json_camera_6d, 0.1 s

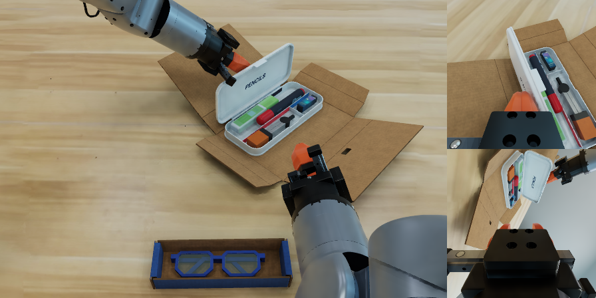R 107 16 521, 4 -45 89, -40 -82 -40, 31. L 43 -146 738, 68 23 70, 43 65 -63, 0. Camera 521, -1 -69 -72
{"right": {"position": [0.107, 0.016, 0.521], "rotation": [-0.915, 0.341, 0.216, -0.401, -0.824, -0.399], "gripper": 0.031}, "left": {"position": [0.043, -0.146, 0.738], "rotation": [0.598, -0.726, -0.340, 0.426, 0.647, -0.633], "gripper": 0.000}}

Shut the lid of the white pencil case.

{"right": {"position": [0.107, 0.016, 0.522], "rotation": [-0.915, 0.339, 0.217, -0.400, -0.825, -0.399], "gripper": 0.033}, "left": {"position": [0.053, -0.141, 0.728], "rotation": [0.598, -0.724, -0.343, 0.425, 0.649, -0.631], "gripper": 0.000}}
